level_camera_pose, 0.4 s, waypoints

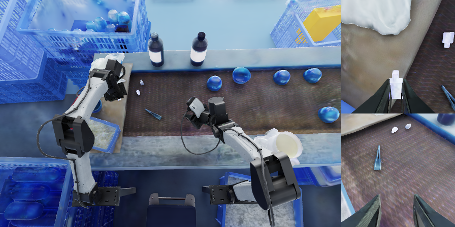R 69 783 317, -67 58 47, 58 0 82, 41. L -285 808 418, -10 98 16, 93 4 36, 16. Camera 918, -2 93 37, 100 2 0
R517696329433558547558500582041 L429702354490598516593504536016

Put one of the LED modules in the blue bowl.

R517696329433558547558500582042 L415696352491597521594501533000
